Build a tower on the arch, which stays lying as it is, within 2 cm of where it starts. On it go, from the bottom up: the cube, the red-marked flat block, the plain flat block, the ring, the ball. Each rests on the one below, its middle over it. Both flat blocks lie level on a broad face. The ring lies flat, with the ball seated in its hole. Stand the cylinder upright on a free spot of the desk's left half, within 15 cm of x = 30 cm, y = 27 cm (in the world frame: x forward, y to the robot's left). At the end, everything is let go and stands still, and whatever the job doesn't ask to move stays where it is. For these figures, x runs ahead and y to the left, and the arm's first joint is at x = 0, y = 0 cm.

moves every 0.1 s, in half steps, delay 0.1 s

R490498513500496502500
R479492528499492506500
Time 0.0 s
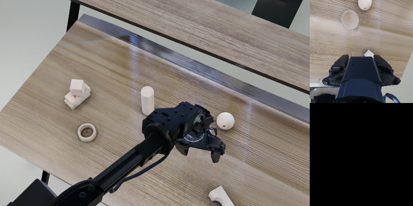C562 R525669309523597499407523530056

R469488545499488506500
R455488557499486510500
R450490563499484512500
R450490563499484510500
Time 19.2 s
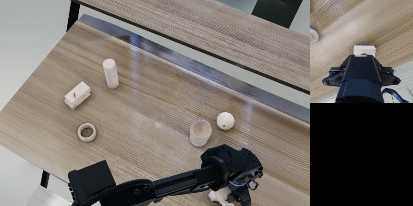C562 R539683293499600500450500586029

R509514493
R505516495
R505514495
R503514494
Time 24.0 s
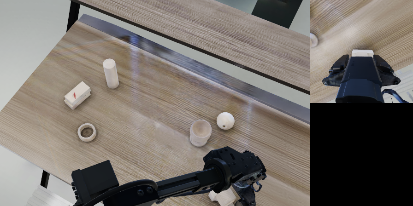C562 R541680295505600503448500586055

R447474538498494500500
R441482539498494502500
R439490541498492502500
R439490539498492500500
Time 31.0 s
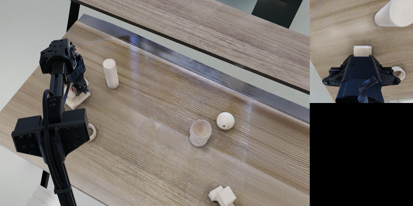C562 R453690361500600503425498567028

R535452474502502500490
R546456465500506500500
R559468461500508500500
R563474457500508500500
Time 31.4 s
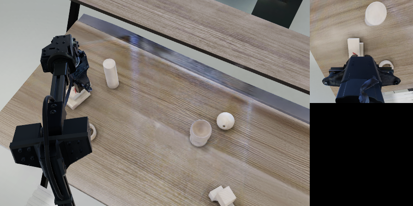C562 R459683355500600504427497568018

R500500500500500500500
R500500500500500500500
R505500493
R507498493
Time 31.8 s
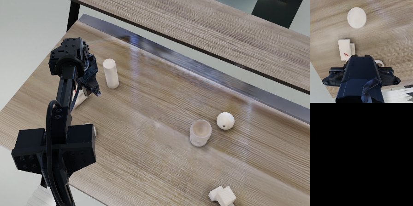C562 R462683352500600502428499569018

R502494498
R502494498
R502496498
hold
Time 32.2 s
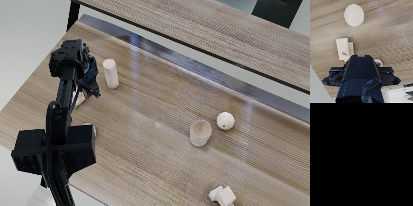C562 R462682352500600503428498569018

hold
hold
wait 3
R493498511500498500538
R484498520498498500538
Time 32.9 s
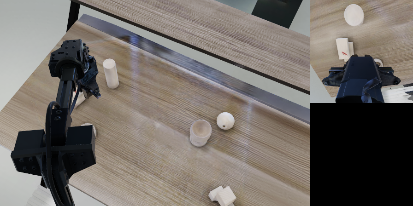C562 R462682352500600503428498569032

R472498533498496498524
R463502538496494498506
R469504524
R470512519
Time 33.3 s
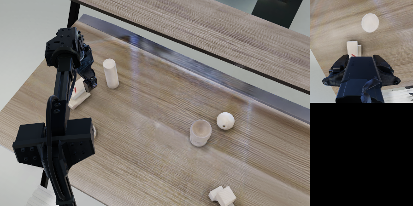C562 R458680359500600504426497567055

R473516521496498500500
R473518521496496498500
R481522510
R490524501
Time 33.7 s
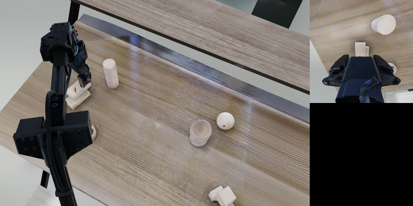C562 R455683363500600503426498567055

R494520499
R494520499
R494520499
R494520501
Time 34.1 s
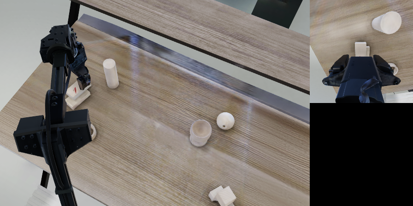C562 R454686362500600501426499567055

R496522500
R494516499
R494508501
R496506502
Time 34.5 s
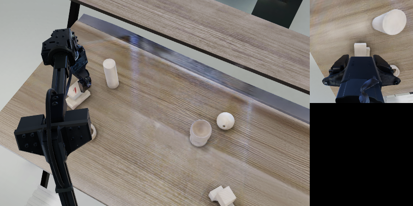C562 R454688362500600501426500567055

R496504502
R494504501
R494504501
R496504502
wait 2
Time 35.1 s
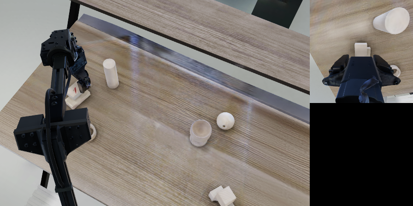C562 R454688362501600500425500566055

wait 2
R500510500
R502518500
R502520498
R500520496
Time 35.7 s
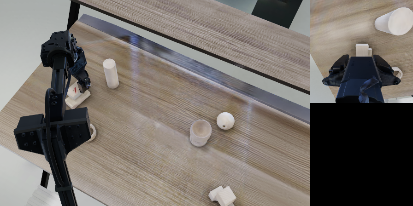C562 R454691363501600502425499566055

R500518498
R502516498
R502518496
R500514496
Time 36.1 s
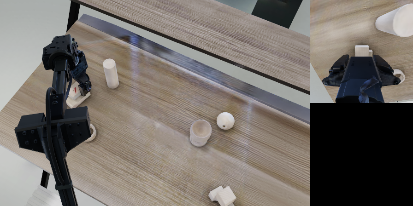C562 R454694363501600502425499566055

R502506498498500500464
R502502498498500500464
R500502498498498500478
R500500498498498500491
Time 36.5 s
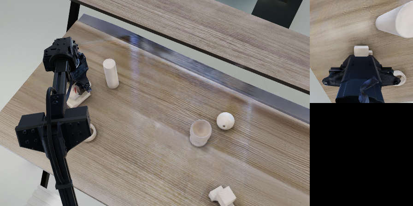C562 R454695362501600501425500566029

R502500498498500500491
R502500500498500500491
R500502498
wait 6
R499476506502500500490
R499454510
R499446508
R499450506
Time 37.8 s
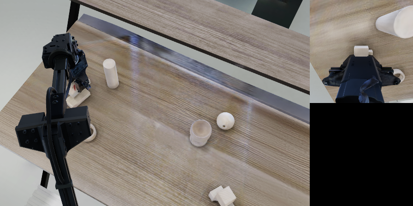C562 R454691363501600500425501566029

R517448490504502500490
R533444476506504501490
R549450463504506500490
R559460459502506500490
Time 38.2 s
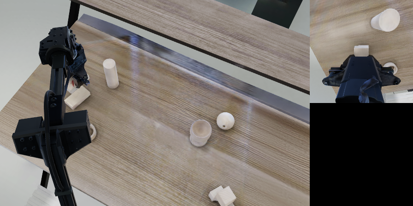C562 R457683359501600501426500567028

R565468459502508500490
R563470459504510500490
R562472457504508500490
R561472459504508500490
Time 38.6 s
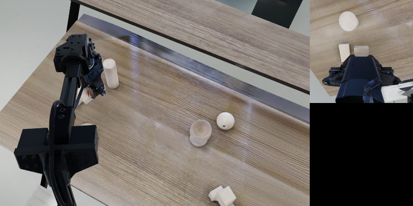C562 R468679349501600498428502570028

R563474459504510500490
R563476459506508501490
R563478459506508501490
R563480457506510501490
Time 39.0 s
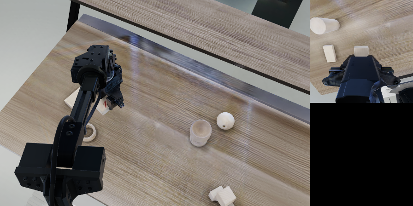C562 R479676341501600498431502572028

R563480457504510500490
R564480455504510500490
R562484455504510500490
R562484453504512500490
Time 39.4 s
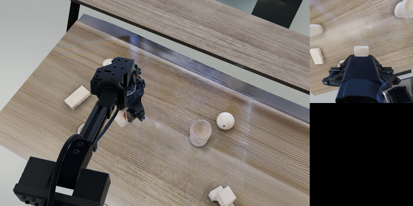C562 R490674332500600498434501575028

R560484455504510500490
R562486453504510500490
R560488451502512500490
R562488451502512500490
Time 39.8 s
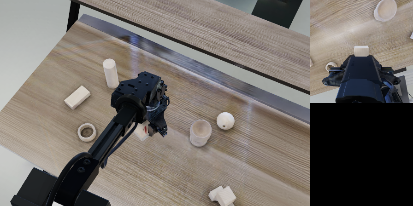C562 R502673323500600499437501578028

R560488453504510500490
R560490451502512500490
R560490449502512500490
R560492451502510500490
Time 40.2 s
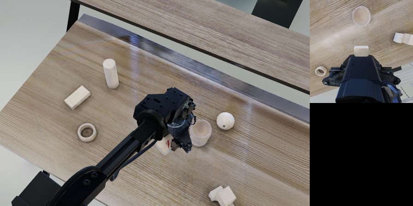C562 R514672315501600500439500580028

R560494449502512500490
R558492449502512500490
R559494447502512500490
R558496449502512500490
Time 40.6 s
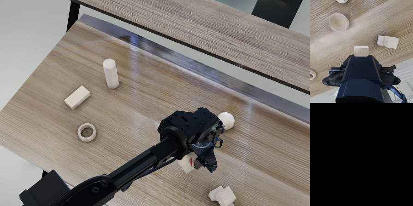C562 R525671305501600500443500582028

R560498449502512500490
R556502450500510500490
R536500466500508500490
R529508473502508500490
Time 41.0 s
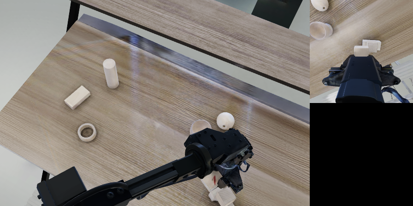C562 R534672297501600500447501585028

R529512477
R529514475502506500490
R522508483
R515510492
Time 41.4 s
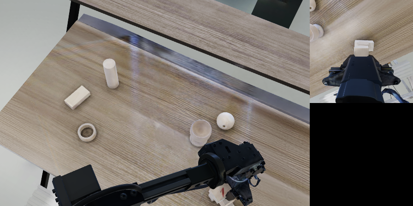C562 R538675292498600499448500586028

R508514497
R504514498
R502512498
R500514498
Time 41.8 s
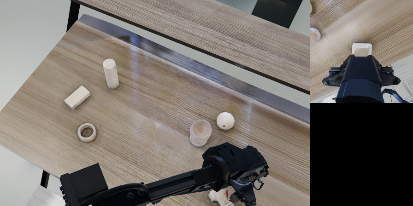C562 R539677292500600499449501586028

R502512498
R502514498
R502508498
hold
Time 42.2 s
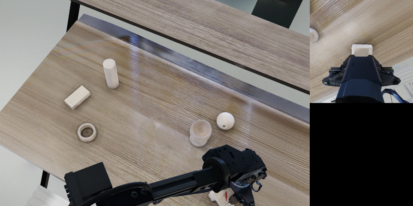C562 R539680292500600499449501586028

hold
hold
hold
hold
hold
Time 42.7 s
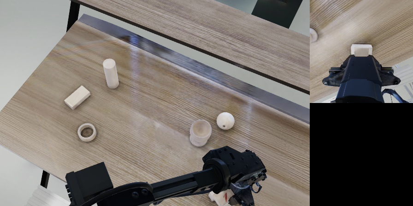C562 R539680292500600499449501586028

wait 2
R500504504
R497510506500502500490
R497514506502502502490
R495514507
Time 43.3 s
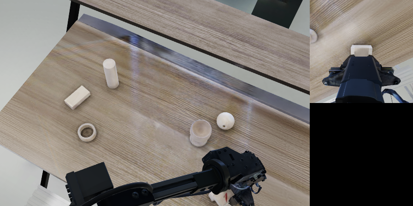C562 R539681292501600501449500586028

R495510505
R498504504
hold
hold
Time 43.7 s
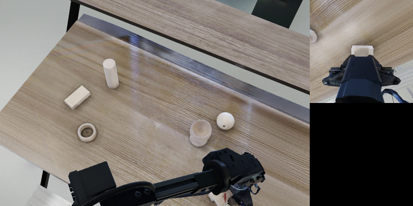C562 R539683292500600501449499586028

R498502504
R498502504
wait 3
R500500500500502498517
R498500500500502500517
R500498500500500500511
R500498500
